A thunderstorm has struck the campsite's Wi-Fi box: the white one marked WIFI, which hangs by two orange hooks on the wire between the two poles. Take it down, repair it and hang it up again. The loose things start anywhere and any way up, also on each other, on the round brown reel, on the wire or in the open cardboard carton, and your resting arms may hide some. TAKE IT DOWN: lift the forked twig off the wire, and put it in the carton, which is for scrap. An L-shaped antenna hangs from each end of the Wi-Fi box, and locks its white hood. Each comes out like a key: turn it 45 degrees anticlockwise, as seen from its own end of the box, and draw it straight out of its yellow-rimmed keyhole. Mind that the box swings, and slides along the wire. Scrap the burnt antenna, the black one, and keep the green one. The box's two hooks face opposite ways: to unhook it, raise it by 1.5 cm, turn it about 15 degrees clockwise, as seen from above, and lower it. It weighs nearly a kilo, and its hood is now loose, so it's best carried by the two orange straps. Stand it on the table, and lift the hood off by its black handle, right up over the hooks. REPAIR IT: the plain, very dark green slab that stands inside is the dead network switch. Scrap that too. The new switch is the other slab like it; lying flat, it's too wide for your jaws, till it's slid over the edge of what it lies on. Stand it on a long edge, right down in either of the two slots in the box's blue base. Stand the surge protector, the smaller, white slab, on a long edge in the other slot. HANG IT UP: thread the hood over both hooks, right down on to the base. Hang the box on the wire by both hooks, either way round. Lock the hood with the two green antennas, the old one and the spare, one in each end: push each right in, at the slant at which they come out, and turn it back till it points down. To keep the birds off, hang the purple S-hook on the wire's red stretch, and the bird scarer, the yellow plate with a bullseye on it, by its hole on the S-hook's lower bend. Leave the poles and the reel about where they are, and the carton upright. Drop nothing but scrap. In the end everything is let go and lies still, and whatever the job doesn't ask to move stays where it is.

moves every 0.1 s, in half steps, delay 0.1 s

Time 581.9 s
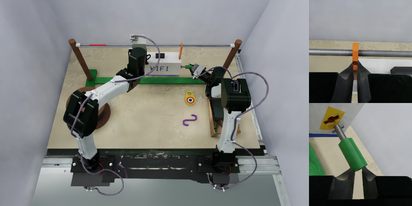C561 R548713432424498565551437559012 L481676423500515599600500500006

R486500497
R487500498501498499490
R487500498
R487500498
R483500500500498500490
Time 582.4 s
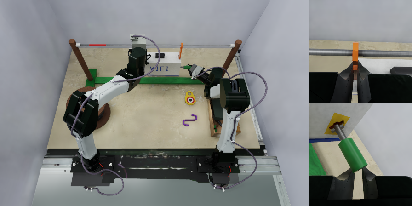C561 R546713431424498564551437559012 L481676423500514599600500500006

R480504500
R484504501
R483506500
R482506501
R483506500
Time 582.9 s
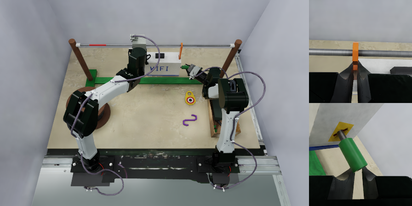C561 R543713431423498564551437559012 L481676423500514599600500500006

R482506501
R482506501
R486506500
R490506501
R494506500
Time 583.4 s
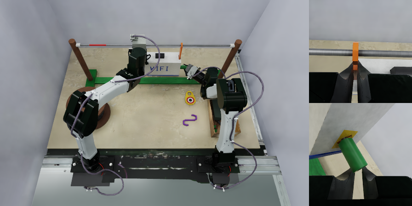C561 R540713431424497565551437558012 L481676423500514599600500500006

R496506501
R496506501
R496506501
R497506500
R496506501
R496506501
R496506501
R496506501
R496506501
R497506500
R497506500
R497506500
R499506501
R499506501
R499504501
R499504501
R499504501
R499504501
R499504501
R499504501
R499504501
R499504501
R497506500493500498490
R497508497489500500490
R496512493477500499490
R495516486465500501490
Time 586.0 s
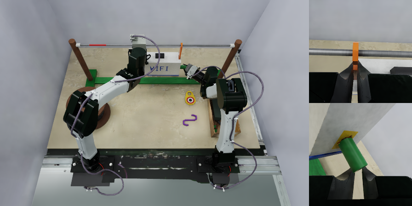C561 R540713431423499564551438560012 L481676423499514599600500501006

R493522481453498500490
R493524479446498502490
R494524476442498503490
R495526472439498503490
R496524470438500501490
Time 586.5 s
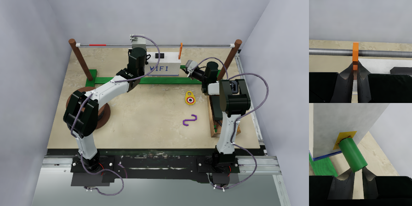C561 R540716429422515561550456575012 L481676423499514599600500501006

R497524467438500501490
R498522466439500503490
R499520467442500503490
R501516469452500502490 L503502500
R501516469452500502490 L504502502
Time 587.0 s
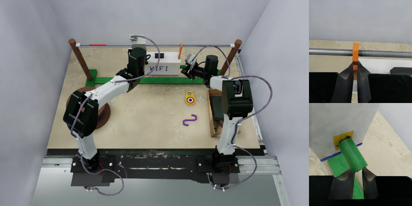C561 R539718425421532552548480585012 L481676423498514599600500502006

R502514468452502502490 L504502502
R502512470458502502490 L504502502
R502512473465502501490 L504502502
R502512479476502501490 L504502502
R502510484483502502490 L504502502
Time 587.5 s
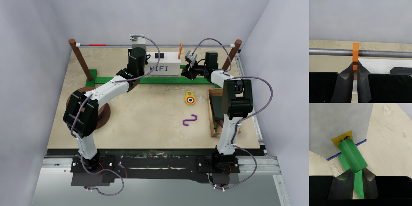C561 R539719422421542545548497587012 L481676423498514599600500502006

R502510487489500503490 L503502500
R502510490491500503490 L503502500
R502508490491500503490 L503502500
R500508492491500503490 L503502500
R502508490491500503490 L504502502
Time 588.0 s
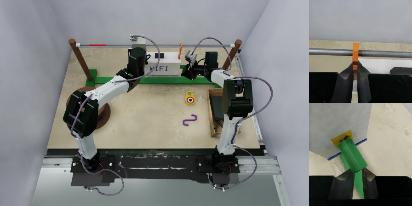C561 R539719421422543544549499587012 L481676423498514599600500502006

R500508492491500503490
R502508493494500503490 L503502500
R502508493494500503490
R502508493494500503490
R502508493494500503490 L503502500
R500508492494500503490
R502508493494500503490
R502508493494500503490
R502508493494500503490
R502508493494500503490
R502508493494500503490
R502508493494500503490
R502508493
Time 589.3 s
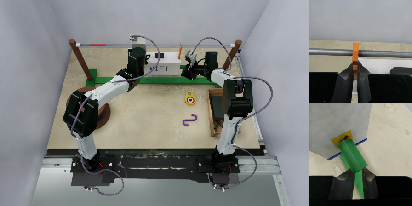C561 R539719421422544544549500587012 L481676423499514599600500502006

R500508494
R500508494
R500506494
R500506494
R502506496
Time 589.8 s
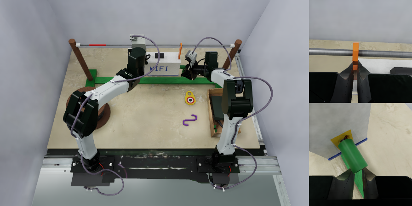C561 R539719421421544544549501587012 L481676423499514599600500501006

R502506496499500501540 L503500500
R502506496499500501540 L506500500500504503494
R506504492499500501540 L506500500501504504494
R513500490499500501519 L506500500500504506494
R529492481499500501515 L506500500500504506530
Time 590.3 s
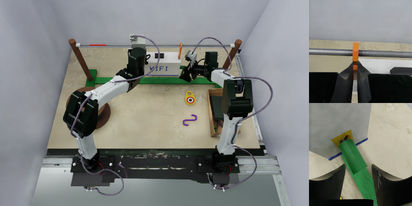C561 R539719421421544543549502587058 L481676423499514599600500501006

R543484473500500500508 L506500500500504506530
R550478463499506499500 L504496493500504506527
R549466456500512497500 L506488486
R528462448500522497500 L505480468503502503500
R514468448497532497500 L505468448
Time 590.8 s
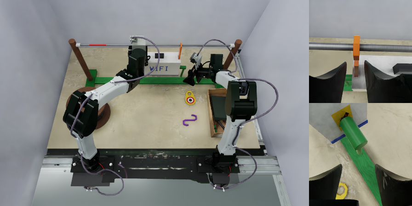C561 R546718413423546544552507585066 L480679421498518598600502501036

R508482451493544496500 L507458435507502499500
R504488460493552496500 L510452430509500497500
R499490465492556494500 L511458442507500499500
R502490468493560496500 L508470459506498500500
R506486472494562494500 L505482479
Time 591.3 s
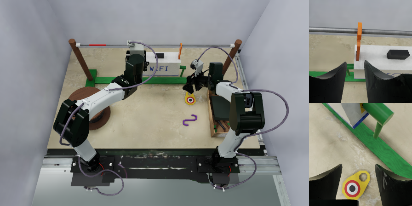C561 R544719400435553555571516569066 L480673410500515599600499500036

R511488471494564494500 L504492490
R512490469493566496500 L507494496
R514492468493566496500 L510490496
R515494466492568494500 L510490496
R515496464490568496500 L510490496
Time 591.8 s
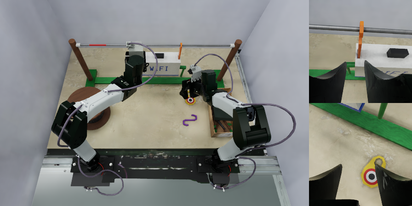C561 R542718390455561566588519543066 L479674409499516599600499502036

R518502458487568495500 L510488496
R522508451486570494500 L511488497
R525512448485570493500 L511488497
R525512445483570491500 L511488497
R528512443483570491500 L511488497504500504500
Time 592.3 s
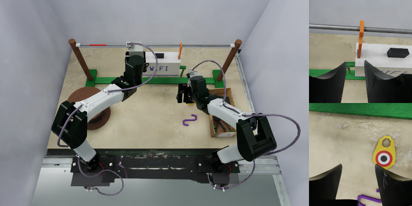C561 R538719379477569569597521512066 L479674409499516599600499502036

R530512444483572491500 L511488497
R530504447486572491500 L511488497
R525494454490572493500 L511488497
R522488457492570491500 L511488497504502504500
R524492455492570491500 L511488497504502504500
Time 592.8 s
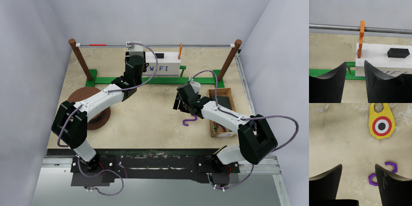C561 R537721366500579561596518477066 L479674409498516599600499502036

R525500451489570488500 L511488497
R527508447486568486500 L508488500
R528508446488568484500 L508488500
R528504446489566483500 L508488500
R532500464496550484500 L508488500
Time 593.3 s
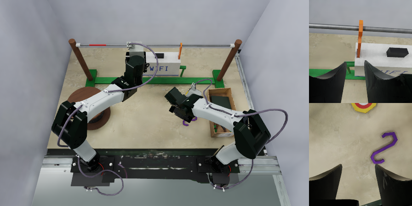C561 R535723355519587546582512444066 L479674409498516599600499502036

R530498468496544484500 L508488500
R532498472499540484500 L506488500
R525496474498536483500 L504488502
R520498481499526484500 L503488503
R524500485500522486500 L501488504
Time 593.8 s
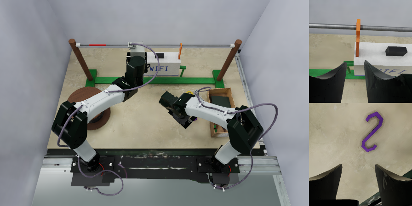C561 R535723349531588535567506426066 L480674408499516599600501501036

R524504488499520487500 L503488503
R522508488497518489500 L501488504
R519510488497514489500 L501488504
R519510493499510490500 L503488503
R520510498500508489500 L503488503
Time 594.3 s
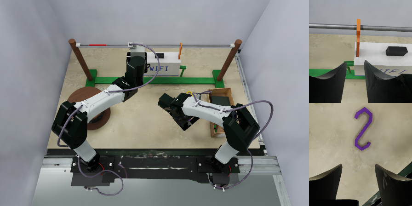C561 R536725346535589529559504420066 L480674408499516599600501501036

R521508499500504489500 L503488503
R521508499502502487500 L503488503
R521504499502500487500 L503488503
R521504499502500487500 L501488504
R521504499502500487500 L501490504
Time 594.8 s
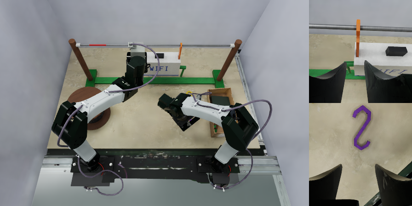C561 R536726346535589529557504418066 L480673408499515599600501501036

R521502499502498487500 L501492504
R521504499502498487500 L501492504
R521504499502498487500 L501494504
R521504499502498487500 L500494503
R521504499502498487500 L501494501
R521504499502498487500 L501496501
R521504499502498487500 L500494503
R521502499500498489500 L500494503
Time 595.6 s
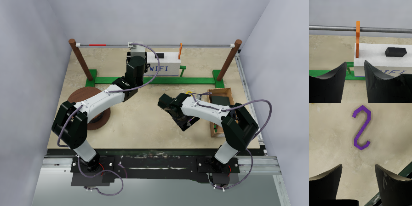C561 R536726346536589529557503418066 L480673408499515599600501501036

R518502499502498490500 L501496501
R514500500502498493500 L501496501
R511500500 L501496501
R508500500 L500496503
R508500500 L500496503
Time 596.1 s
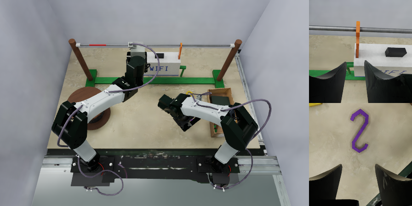C561 R538726346538588529558502418066 L480673408499515599600501501036

R507498502 L501496501
R507498502 L501496501
R507498502 L500496503
R507498502 L500496503
R507498502 L501496501
R506498500 L501496501
R506500500 L501496501
L501496501
L500496503
L501496501
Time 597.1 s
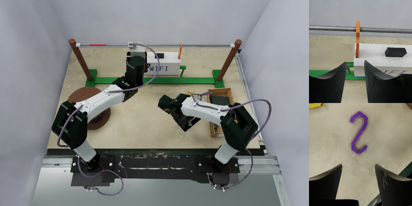C561 R539726346540587529558501418066 L480673408499515599600501501036

L501496501
R504504502 L501496501
R506508503 L500496503
R513518507500496500500 L500496503
R514524512501494501500
R508520514504494504500
R504518521506496506500
R498514524507496507500
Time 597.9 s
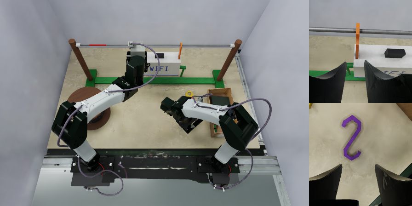C561 R543731345542587528560497420066 L480672408499514599600500501036

R497512525507498507500
R498512524507498507500
R497512523507500507500
R497510520506500506500
R497510520506500506500
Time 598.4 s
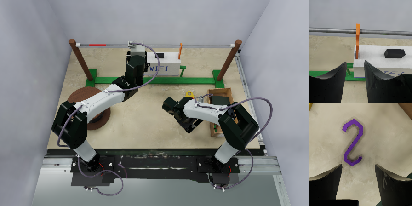C561 R544734346541587529561498421066 L480672408499514599600500501036

R495510518506500506500
R497510517506500506500 L503504500
R497508517504500504500 L503504500
R494506517504500504500
R493504515504502504500
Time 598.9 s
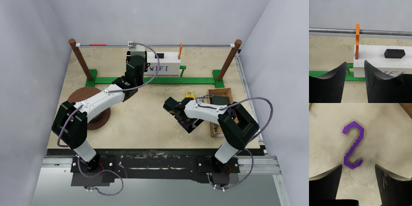C561 R544735347540587530561499421066 L480672408499514599600500501036

R493504513504502504500
R494504511
R494502511
R494502511
R494502511
R494502511
R494502511
R496502510
R497502508
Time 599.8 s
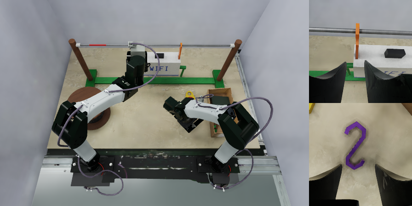C561 R544735348539587530561500421066 L480672409499514599600501501036

R497500506
hold
hold
R499500501500500500460
R499500501500500500460
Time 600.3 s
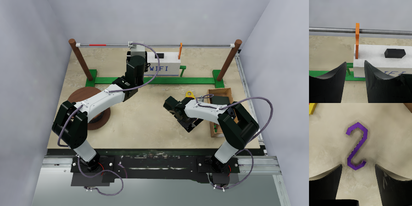C561 R544735349539587531561501421055 L480672409499514599600501501036

R499500501500500500460
R499500501500500500465
R499500501500500500466
R499500501500500500466
hold
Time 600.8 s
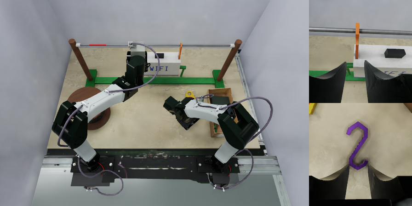C561 R544736349539587531561501421036 L480672409499514599600501501036

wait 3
R499500501500500500516
R499500501500500500516
R499500501501500501515
R497498503
R497498503
hold
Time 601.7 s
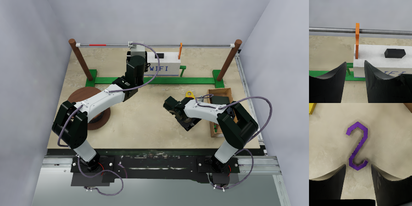C561 R544736349539587530561500421050 L480672409499514599600501501036

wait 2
R500498503
R503498506
R506498506
R508498509
R510500507
R508500506
R507500502
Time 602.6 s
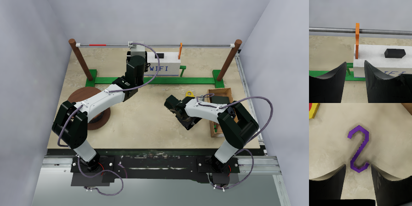C561 R545736350539587531560501420050 L480672409499514599600501501036

R506500500
R504500499
R504500499500500500460
R504500499500500500460
R503500497500500500462
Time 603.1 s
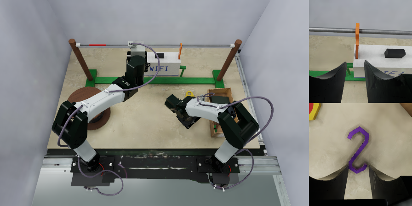C561 R545736351539587531561501421038 L480672409499514599600501501036

R503500497500500500463
R503500497500500500463
R503500497500500500463
R503500497
R503500497
R503500497
R503500497
R503500497
R503500497
R503500497
R502500496
R502500496
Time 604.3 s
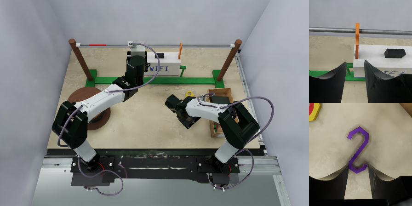C561 R545736351538587531561502421038 L480672409499514599600501501036

R503500497
R503500497
R502500496
R503500497
R503500497
R503500497
R503500497
R502500496
R502500496
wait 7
R503498497
R503494497
R500482497
R497468500
R490452507
R480438514
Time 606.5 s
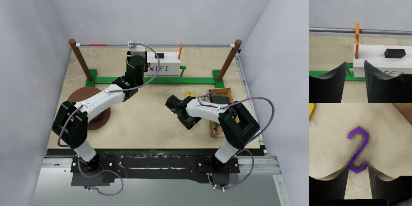C561 R547735349541587528561497421038 L480672409499514599600501501036

R473440521506500506490
R477448519506500506490
R481466512506500506490
R484474510506500506490
R481478512506500506490
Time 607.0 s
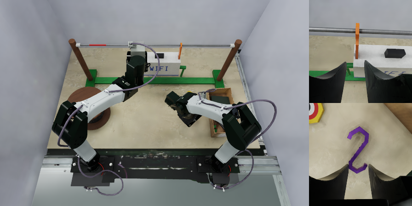C561 R546729350541587528561497421039 L480672409499514599600501501036

R480480514507500507490
R478480515507500507490
R478480518507500507490
R477480516507500507490
R477480516507500507490
R477480516508500509490
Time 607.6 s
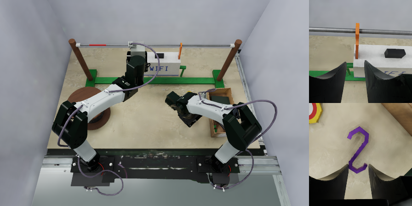C561 R547729349542587528561496421039 L480672409499514599600501501036

R477482516508500509490
R477482516508500509490
R477482516508500509490
R477482516508500509490
R477482516508500509490
R480482516507500507490
R483486514506500506490
R490494507
R496500501
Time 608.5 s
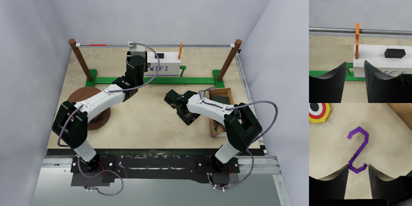C561 R544726351539587530561500421039 L480672409499514599600501501036

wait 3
R493496504500496503490 L499500499501504501500
R489492505500492503490 L497502497503506506500
R474480511498478504490 L494504494508516514500
R461468517497464506490 L493508487512526522500
R450458523494452508490 L489508483516534529500
R444454523491444508490 L483490483522538529500
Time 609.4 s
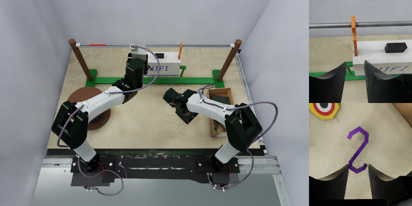C561 R541723354535587535569502428038 L480678407506515599599510493036

R441456523490440510490 L486472483528542529500
R439456520490436510490 L491470481529546530500
R437458518490434510490 L495474480530548532500
R436458520490434510490 L496480479529548533500
R434458521490432510490 L498484477529550533500
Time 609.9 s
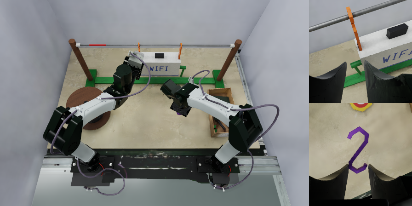C561 R532713358518590540588502453038 L476678405527507596592528472036

R433460522488432508490 L499484476529550536500
R434466521489432505490 L499484473530550535500
R437472518487432504490 L501486472530550535500
R440476516487432504490 L501490469529552536500
R442474517486432505490 L502492468527552535500
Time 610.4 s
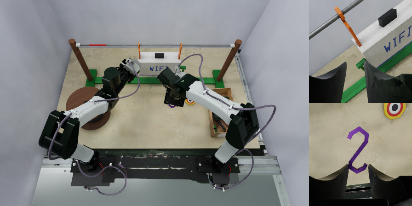C561 R521703363499591541599506487038 L473679404550505587575549455036

R440472518486432505490 L501494466527552535500
R440470518487432507490 L504496463527552535500
R443472518487432507490 L502500462526552536500
R446472519487434507490 L501506460525552537500
R447474517487436507490 L500512459523552539500
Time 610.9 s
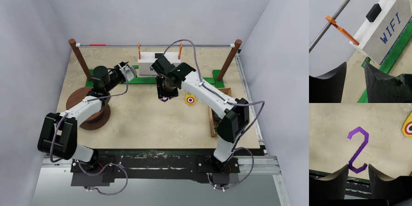C561 R510694367482592534597510523038 L471678401569505572550568447036

R449478516487438507490 L500514459523552539500
R462488509489448505490 L501512460522552537500
R472496505489460503490 L502506462523552536500
R486506500490472501490 L514508456526550533500
R490510501491482503490 L522522448528548529500
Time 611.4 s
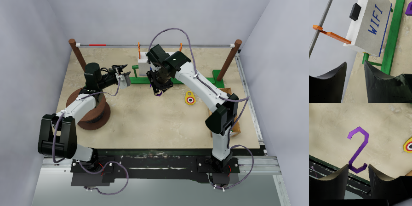C561 R504688370474593525588512547038 L469680398583514553520583448036

R493514501493488504490 L544540436529542519500
R491514505494492506490 L554550429532538511500
R488512508496494507490 L554552432527530505500
R490512510497494506490 L561542434530528502500
R488512508497494506490 L559526446534524498500
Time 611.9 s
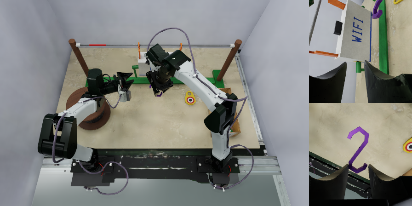C561 R505688369474594523586512549038 L476688388591514539503591459036

R488512508497494506490 L555528450531522498500
R488512508497494506490 L542528460524516499500
R490512510497494506490 L535518470520512498500
R488514508497494506490 L530512477517510498500
R488512508497494506490 L529516481513508499500
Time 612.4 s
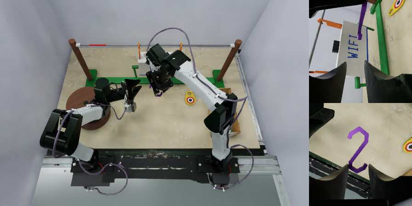C561 R505688369474594523586512549038 L485690382595507531501596474036

R488512508497494506490 L524522485508504500500
R488512508497494506490 L519520485506504500500
R488512508497494506490 L517522486
R488512508497494506490 L514522489
R490512510497496506490 L516522493
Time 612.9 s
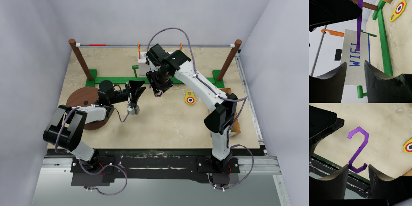C561 R504688368473594522586513550038 L490691380596505528501598479036

R490512510 L511522495
R490512510 L507522496
R491508505 L503520497
R491508505 L502516496
R494508506 L502516496
